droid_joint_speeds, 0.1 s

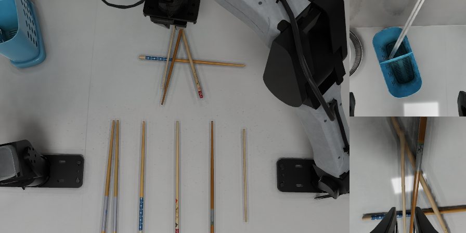R joints 46 135 124 -80 0 55, 316 20 70, 0 -1 -100, -15 -99 1, 18. L joints 12 78 98 -84 6 12, 278 352 294, 45 -2 -89, -2 -100 1, 98. Camera -2 6 712, 18 1 -98, 2 -100 -1

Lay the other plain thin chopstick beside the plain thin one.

[0.00, -0.01, -0.09, 0.08, 0.00, 0.00, 0.81, 0.00, 0.00, 0.00, 0.00, 0.00, 0.00, 0.00]
